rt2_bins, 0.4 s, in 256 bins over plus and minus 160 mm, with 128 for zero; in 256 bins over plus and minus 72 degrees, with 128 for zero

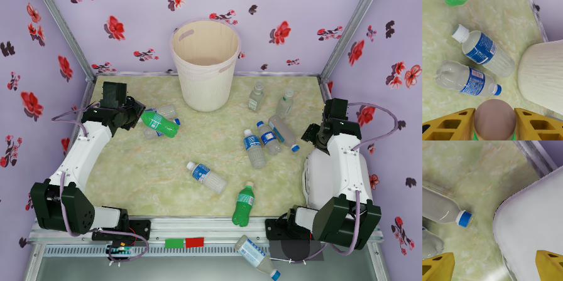R 261 -395 171, 34 -25 -91, -58 -81 0, 66. L 366 250 208, 63 -12 -76, 61 -53 59, 29. Camera -165 0 946, 49 -1 -87, -1 -100 1

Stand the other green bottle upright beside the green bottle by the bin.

0 128 128 128 128 128 128 75 205 141 154 176 102 109 255
